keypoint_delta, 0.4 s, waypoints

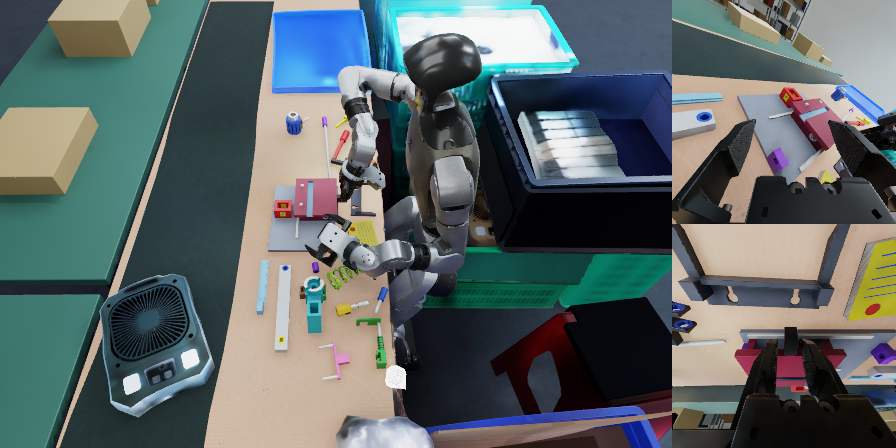R 23 903 803, -26 97 0, -1 0 -100, 24. L -42 862 652, -70 24 67, 54 -44 72, 82. Camera 948, 0 79 61, 100 0 0

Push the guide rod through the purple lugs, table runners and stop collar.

R507475499501500503501499494 L500500500
